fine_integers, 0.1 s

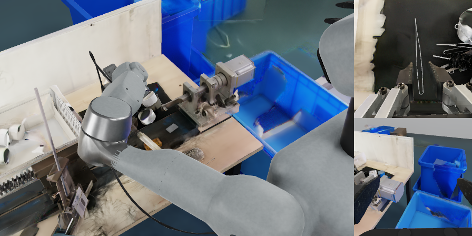R 420 -457 392, 89 36 -27, 38 -93 -1, 100. L 713 142 47, 40 2 -91, 7 -100 0, 21. Camera -205 541 1077, 56 -40 -72, -58 -81 0
41976,-45674,39200,-22851,-4407,-17387,10040,71258,14184,4729,-30609,-1047,-6474,2080

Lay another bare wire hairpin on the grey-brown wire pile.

41976,-45674,39200,-22851,-4407,-17387,10040,71757,14417,3230,-30583,-1006,-6460,1982
